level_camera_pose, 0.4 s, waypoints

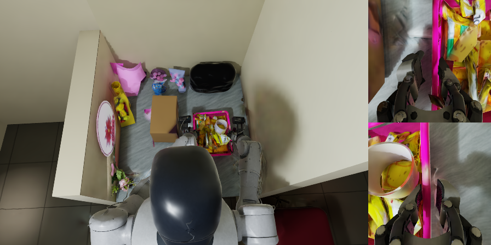R 262 1305 483, -21 72 66, 97 24 5, 22. L 31 1305 483, 16 79 59, 97 -23 5, 22. Camera 1384, -2 92 38, 100 2 0
R565826371479572566597524505022 L508826371516579559597477505022

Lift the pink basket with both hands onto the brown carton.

R565828372479572566597525505023 L508828372515579559597478505021
